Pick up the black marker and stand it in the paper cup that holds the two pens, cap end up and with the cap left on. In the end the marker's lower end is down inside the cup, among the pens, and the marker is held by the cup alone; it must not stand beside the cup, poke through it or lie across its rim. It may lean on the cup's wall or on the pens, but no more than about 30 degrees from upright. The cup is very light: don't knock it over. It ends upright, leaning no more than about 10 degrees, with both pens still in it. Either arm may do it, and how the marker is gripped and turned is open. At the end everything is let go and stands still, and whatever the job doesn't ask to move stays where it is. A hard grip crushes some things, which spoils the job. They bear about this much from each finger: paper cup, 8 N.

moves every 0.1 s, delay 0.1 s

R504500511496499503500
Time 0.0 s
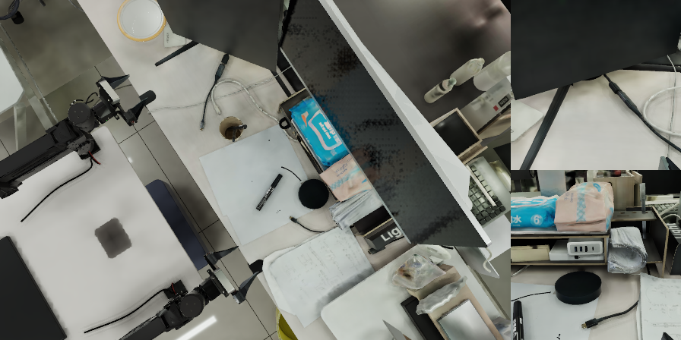C583 R498822222578503562562507422088 L414831350576512564564502423088

R508500522493498507500
R512493530491497507500
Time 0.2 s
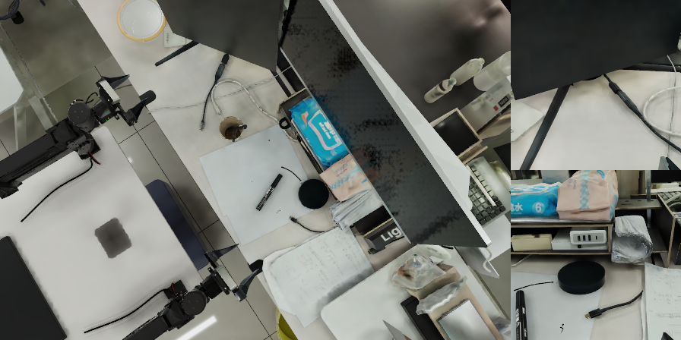C583 R499826227576514564563507423088 L414831350576512564564502423088

R514488534491498505500
R513491531492498505500
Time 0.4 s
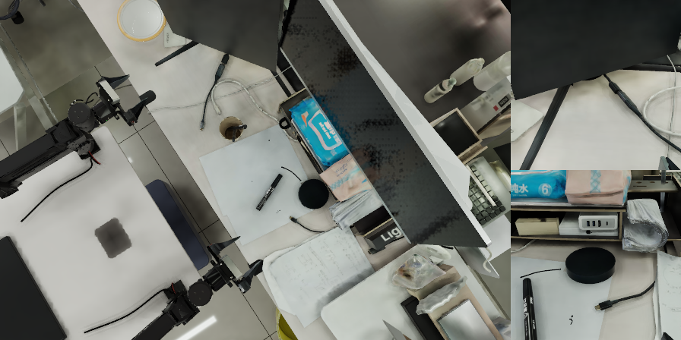C583 R501825233573523564565505424088 L414831350576512564564502423088

R513495530492498506495
R514499532490497507495
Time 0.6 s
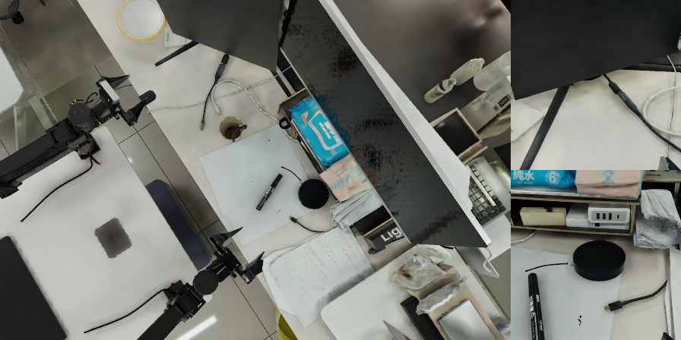C583 R503825238571530564566503425087 L414831350576512564564502423088

R512501530491497507500
R512505530490497508493
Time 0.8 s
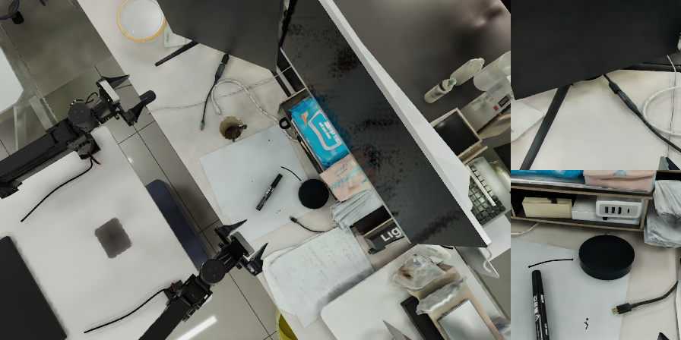C583 R505826245567538563568502426084 L414831350576512564564502423088

R513507532489497509493
R511507529490498508500
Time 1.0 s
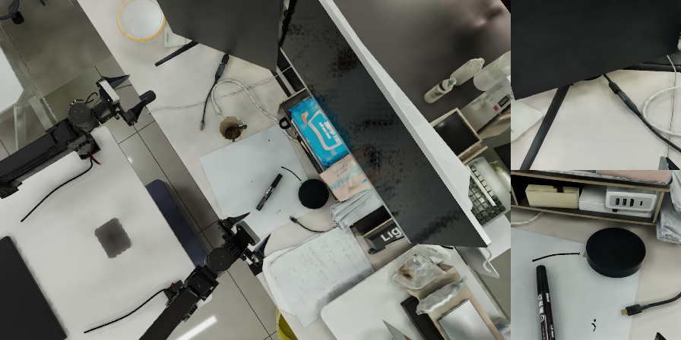C583 R508828251564547561569501428078 L414831350576512564564502423088

R510510529490497509493
R511513530488497510493
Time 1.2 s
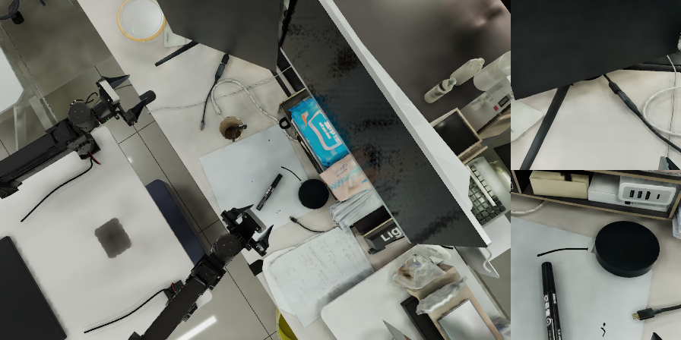C583 R509830256560554559570499429075 L414831350576512564564502423088

R510512527490497509495
R508514526489496510492
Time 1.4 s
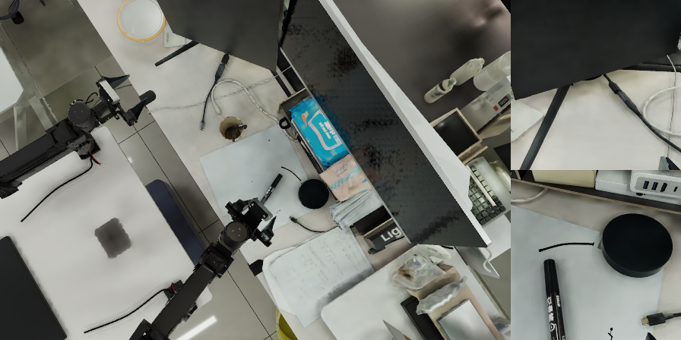C583 R512832262555562555572498430071 L414831350576512564564502423088

R508517528487496512493
R506512521490497509500
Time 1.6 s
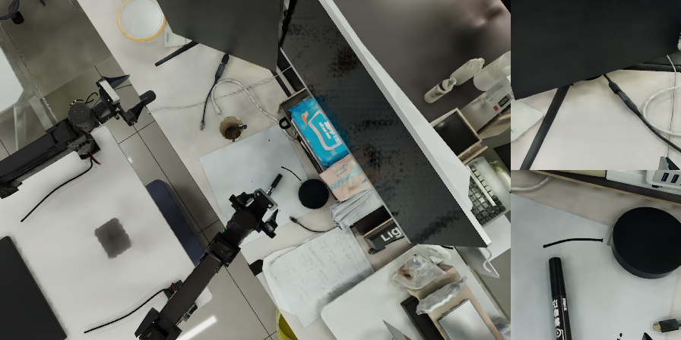C583 R514835267550570551573498432065 L414831350576512564564502423088

R503514517489496510492
R505517520486495512493
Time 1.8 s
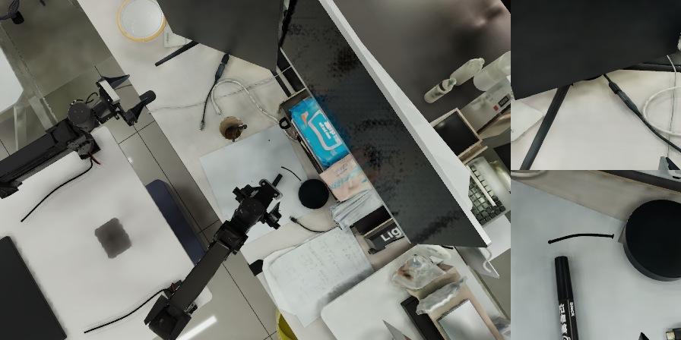C583 R514838270544576548574498433062 L414831350576512564564502423088

R505520520484494515489
R502520514484494514493
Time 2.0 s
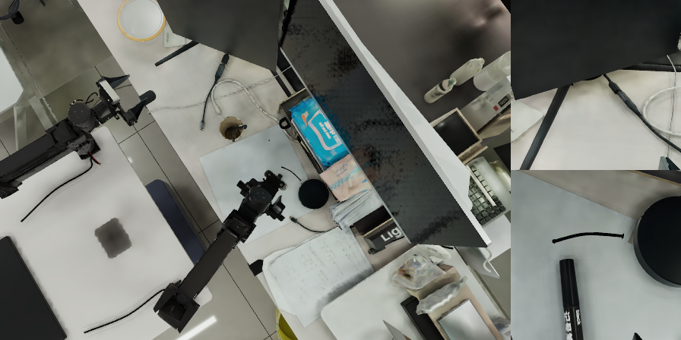C583 R516842275536584541577498436056 L414831350576512564564502423088

R499513507489496510495
R499511504490497509500
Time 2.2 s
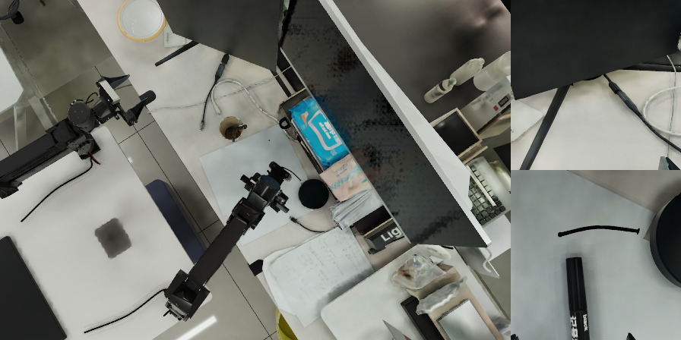C583 R517845277529589535578499438052 L414831350576512564564502423088

R500509505490496509500
R500509505490496509500
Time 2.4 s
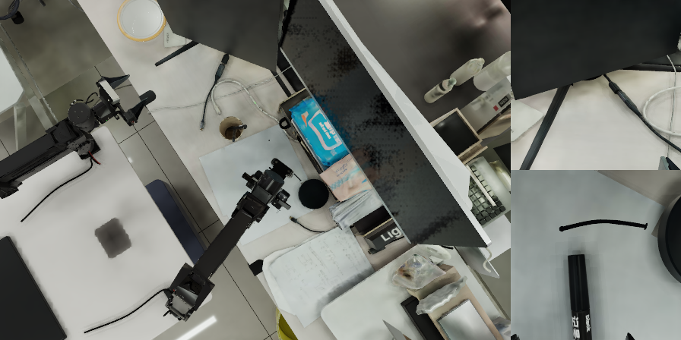C583 R517847279524592530580499439051 L414831350576512564564502423088

R498507501492497507500
R498505500494498506500
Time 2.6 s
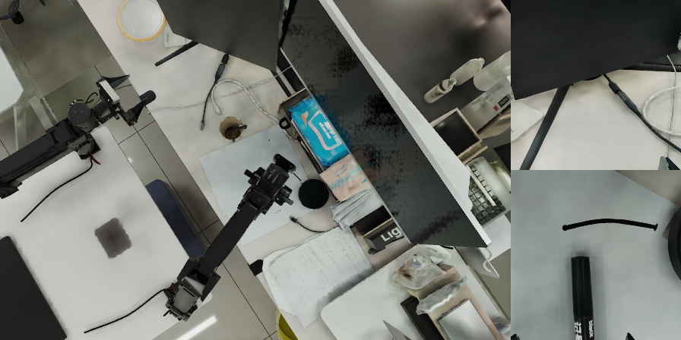C583 R517849279519595525581499441051 L414831350576512564564502423088

R499505501495498505500
R500505501495498506500
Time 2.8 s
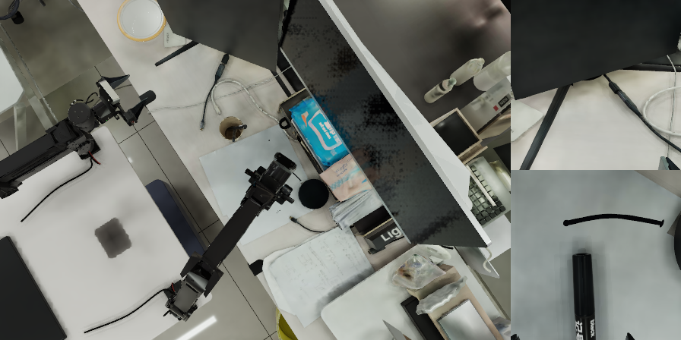C583 R517850280516596522581500442051 L414831350576512564564502423088

R499506500494498506500
R499505500495498505500
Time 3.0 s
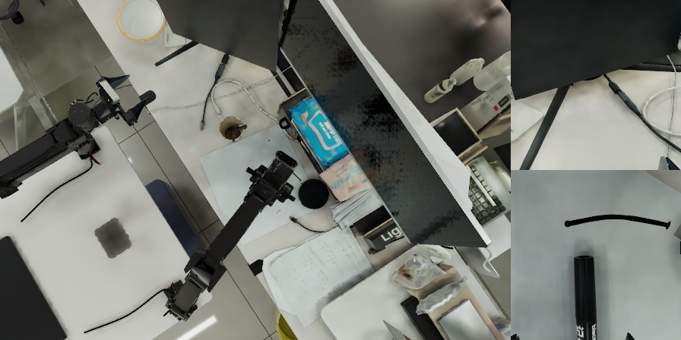C583 R518851280513597519582501442051 L414831350576512564564502423088

R498502499497498503500
R498499499
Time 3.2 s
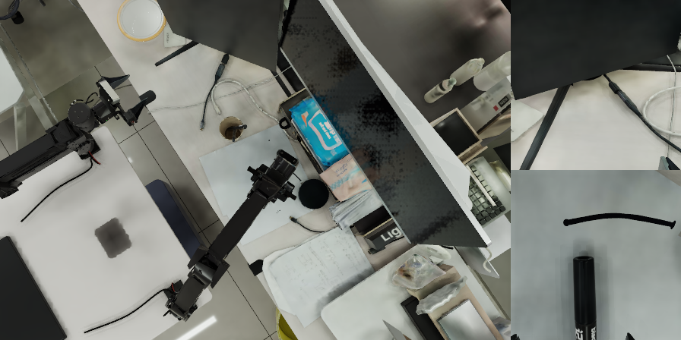C583 R517852280511598517582501443051 L414831350576512564564502423088

R499497500
R499497500
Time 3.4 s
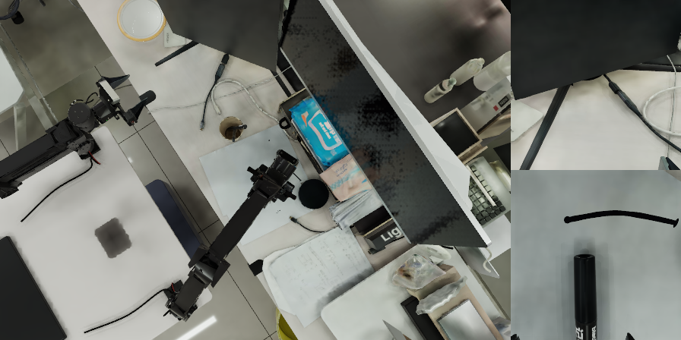C583 R517852280511598517582501443051 L414831350576512564564502423088

R499498500
hold
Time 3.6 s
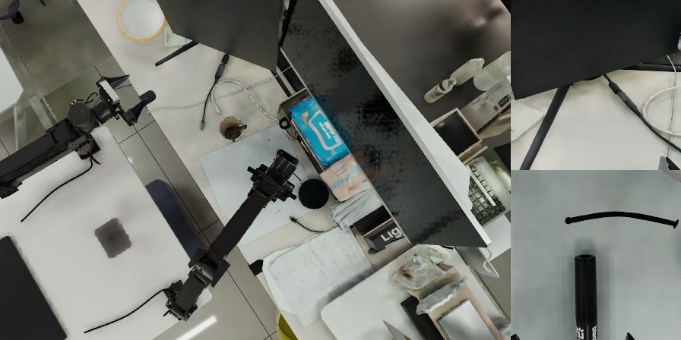C583 R517852280510598517583501444051 L414831350576512564564502423088

hold
hold
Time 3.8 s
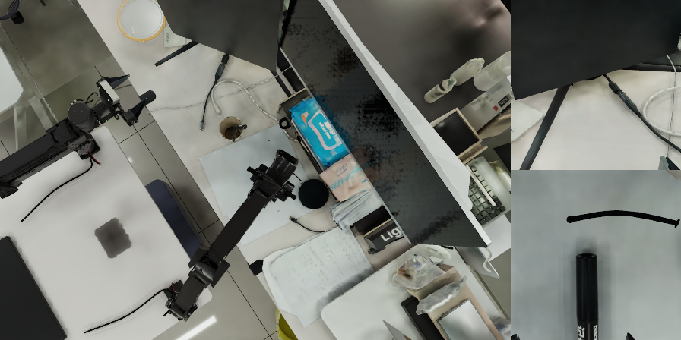C583 R517852280510598517583501444051 L414831350576512564564502423088

hold
R504509502
R506517505
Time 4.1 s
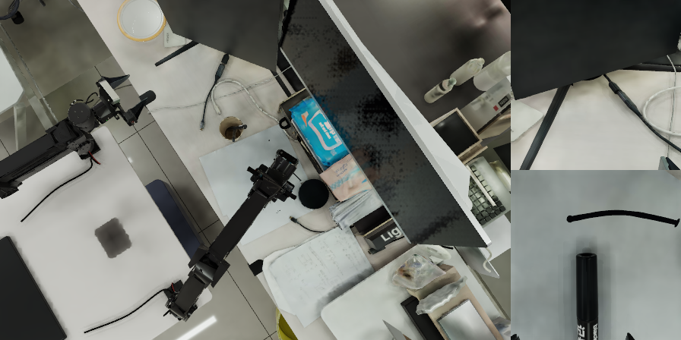C583 R517852281510598517583501444051 L414831350576512564564502423088

R507517505
R505514505500500500495
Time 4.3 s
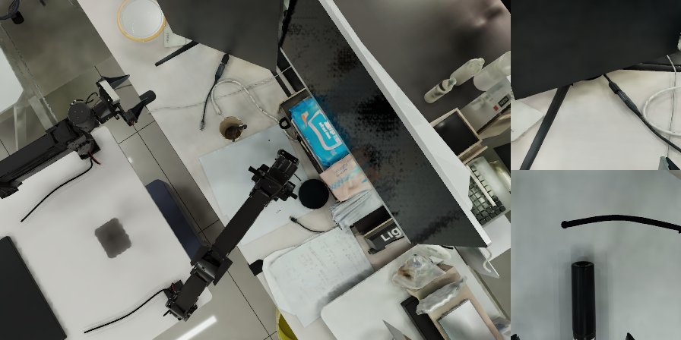C583 R518857281509598516583501444051 L414831350576512564564502423088

R504510505501500500495
R503511504
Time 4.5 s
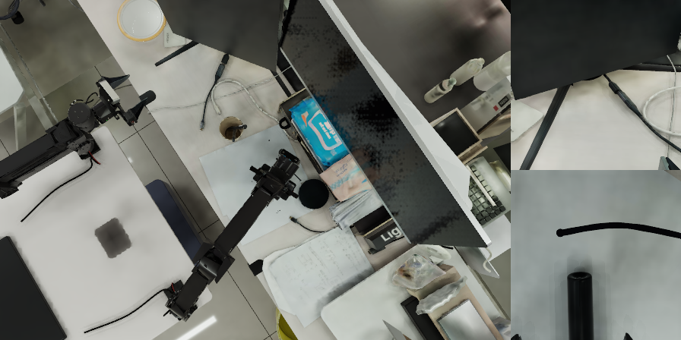C583 R519859282509598516583501444047 L414831350576512564564502423088

R502510503
R502509502
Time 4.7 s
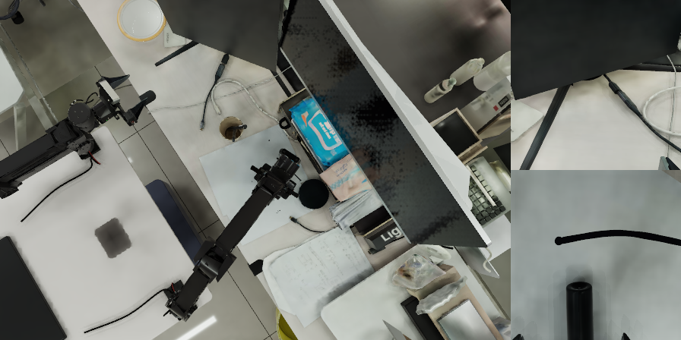C583 R519860282509598517583502444047 L414831350576512564564502423088

R501509501500500499493
R501509501500500499493
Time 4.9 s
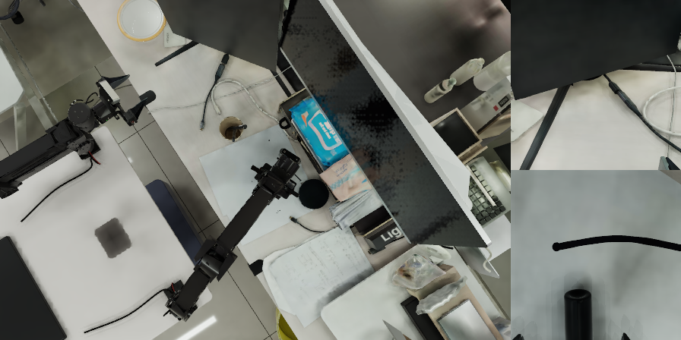C583 R520862283509598517583502444044 L414831350576512564564502423088

R501509502
R501507502
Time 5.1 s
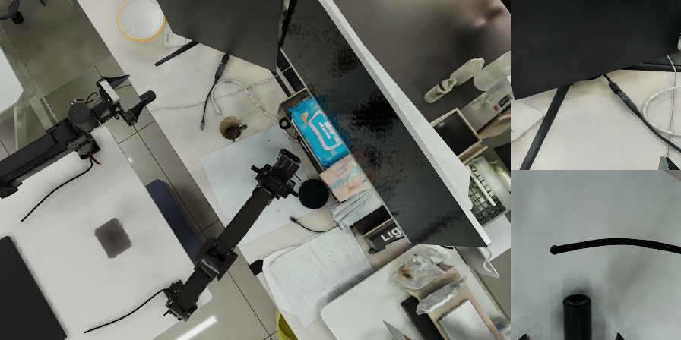C583 R520863283510598517583502444041 L414831350576512564564502423088

R500504501500500500460
R500502500500500500460
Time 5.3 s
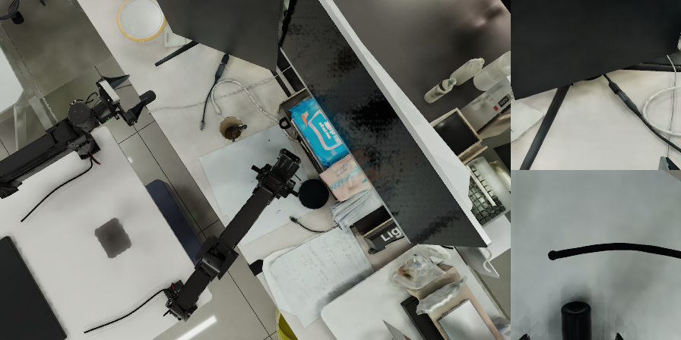C583 R520864283509598517583502444027 L414831350576512564564502423088

R500501500500500500474
R500501500500500500485
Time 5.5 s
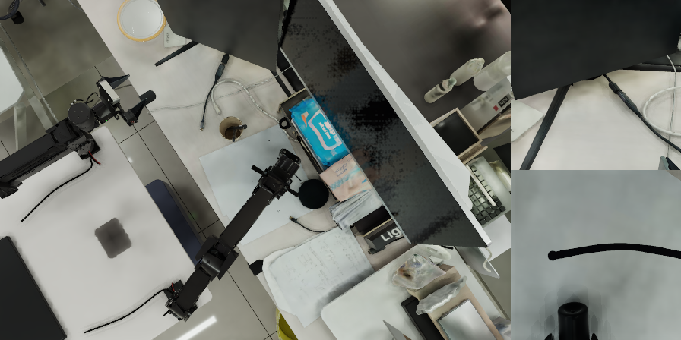C583 R520864283509598517583502444016 L414831350576512564564502423088

R500501500500500500485
R500501500500500500485
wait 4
R496487499501500499490
R492474499502500498490
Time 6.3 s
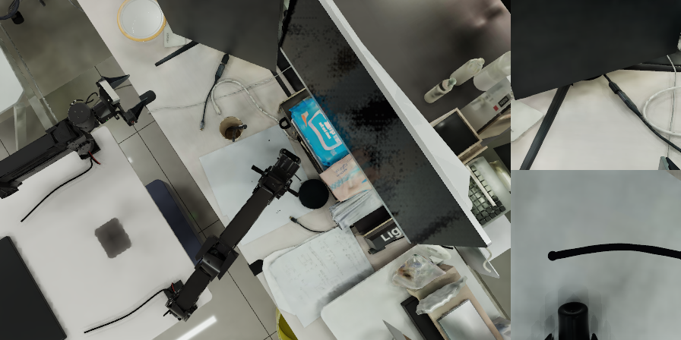C583 R520864283509598517583502444016 L414831350576512564564502423088

R481457503506500496490
R472447510510500493490
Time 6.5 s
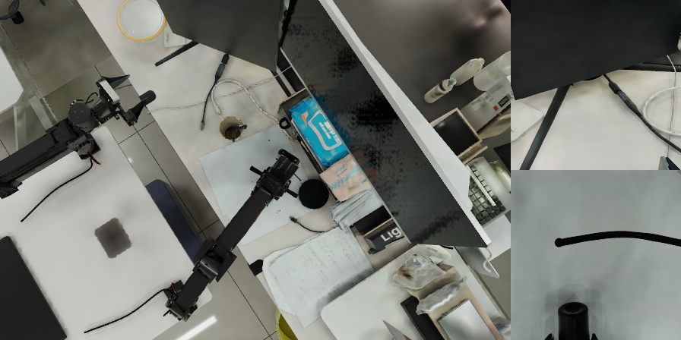C583 R517857282511598519583502444016 L414831350576512564564502423088

R464449517511500493490
R462454521511501493490
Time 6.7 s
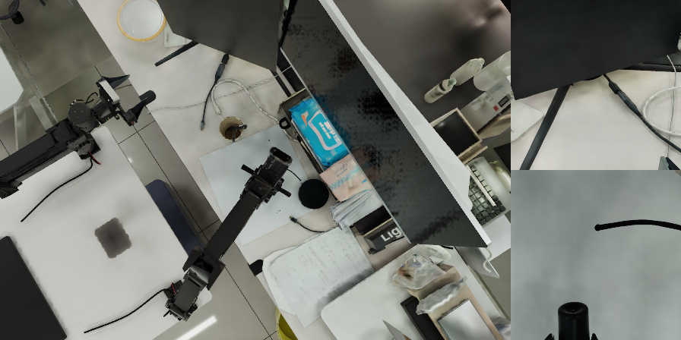C583 R510847286515595526584502446016 L414831350576512564564502423088

R459459522510502493490
R458461523509502493490
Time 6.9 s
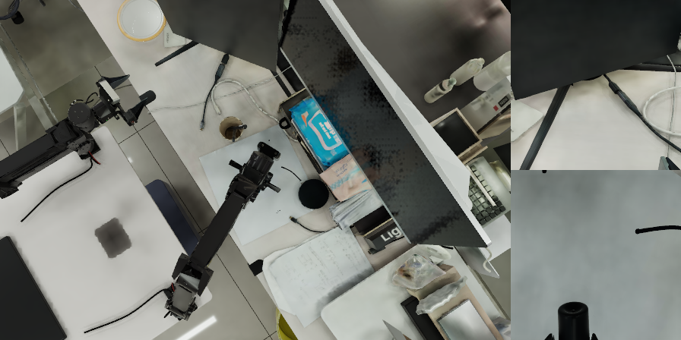C583 R501841290518593532584502446016 L414831350576512564564502423088

R458462524510502493490
R458464524510503494490
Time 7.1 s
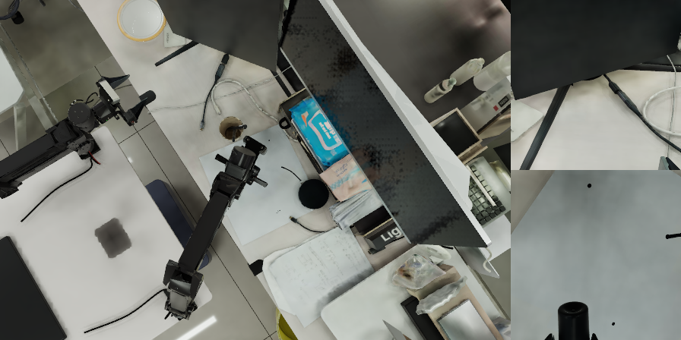C583 R493835294521590537585502447016 L414831350576512564564502423088

R459462524510503493490
R459461525510503493490
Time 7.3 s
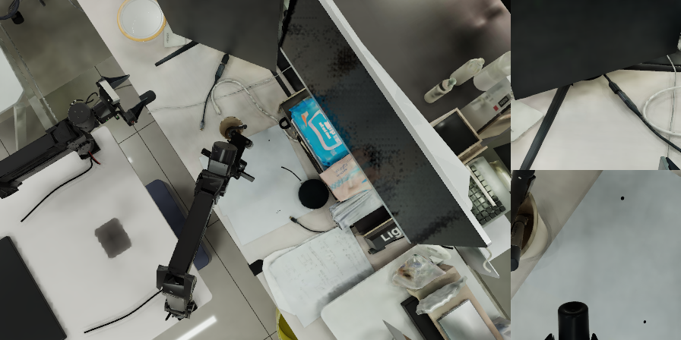C583 R484829299524588542585501447016 L414831350576512564564502423088

R463461521511503493490
R467463518510503494490
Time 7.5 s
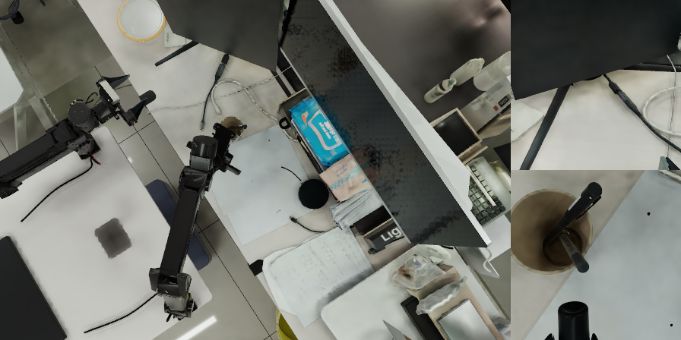C583 R475823304528584547585501448016 L414831350576512564564502423088

R483474510507503496490
R497485503504503498490
